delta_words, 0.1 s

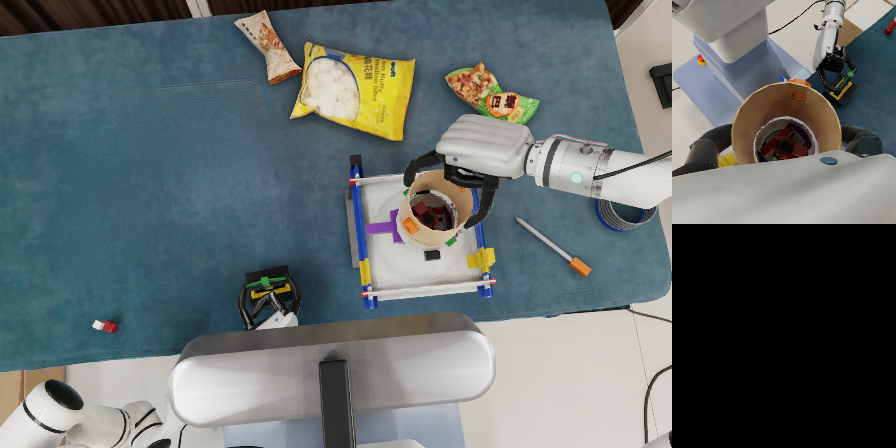R 141 745 202, -38 76 -52, -81 0 59, 87, tips -2 80 137, -11 156 146, -18 69 92, -34 75 80, -50 77 69. L -127 1037 126, -19 50 84, 98 1 22, 73, tips 1 84 132, 16 147 147, 21 69 88, 37 74 78, 53 78 69. Camera 1119, 0 97 23, 100 0 0

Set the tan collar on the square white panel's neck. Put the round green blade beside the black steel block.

R left 1 down 6 near 2 tipaway 0 close 46t500500500i500500500 L down 7 tipaway 0 close 47t500500500i500500500m500500500
